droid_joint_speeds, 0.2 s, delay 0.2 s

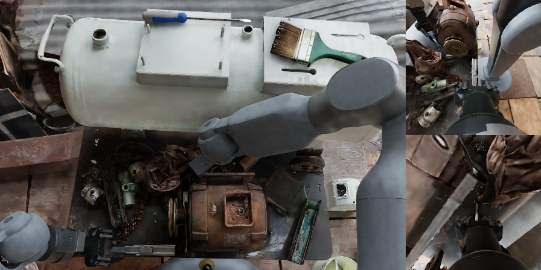R joints -152 -84 71 93 33 -35 -33, 420 -46 12, 14 -6 -99, 78 62 7, 18. L joints 137 -20 -56 -127 -5 10 50, 163 232 63, -1 -51 -86, -100 2 0, 43. Camera 102 17 1013, 38 0 -92, -1 -100 0

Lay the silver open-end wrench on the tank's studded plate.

[-0.01, -0.01, -0.01, 0.01, -0.02, 0.02, 0.01, 1.00, 0.00, 0.00, 0.00, 0.00, 0.00, 0.00, 0.00, 0.57]
